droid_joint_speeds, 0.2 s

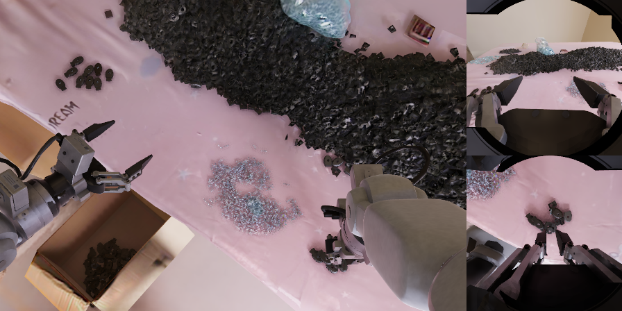R joints 50 74 -131 88 130 -32 -1, 479 -198 35, 1 0 -100, 57 -82 1, 20. L joints 100 -73 -31 -129 -13 11 -1, 420 216 152, 96 -15 -25, -15 -99 1, 98. Camera 189 -161 953, 35 24 -91, 57 -82 0

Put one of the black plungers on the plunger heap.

[-0.06, 0.02, 0.00, -0.04, 0.00, 0.02, 0.00, 0.78, 0.00, 0.00, 0.00, 0.00, 0.00, 0.00, 0.00, 0.00]
